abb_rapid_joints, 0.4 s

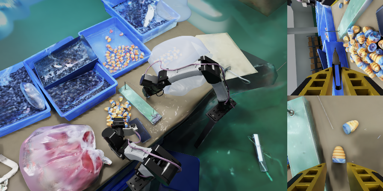R joints 44 119 87 -38 16 52, 368 -18 63, 44 2 -90, -17 -98 -11, 33. L joints 13 65 16 19 50 111, 294 252 138, 73 -61 -32, -27 17 -95, 13. Camera -168 474 1188, 40 -34 -85, -64 -77 0
T_ROB_R: MoveAbsJ [43.8,119.3,87.0,-37.5,16.4,52.4], vmax, fine, tool0;
T_ROB_R: g_MoveTo 32.7;
T_ROB_L: MoveAbsJ [13.4,64.6,16.2,18.9,49.5,110.9], vmax, fine, tool0;
T_ROB_L: g_MoveTo 13.1;

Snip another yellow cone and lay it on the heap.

T_ROB_R: MoveAbsJ [43.7,119.8,87.1,-37.9,16.4,52.5], vmax, fine, tool0;
T_ROB_R: g_MoveTo 31.0;
T_ROB_L: g_MoveTo 10.0;
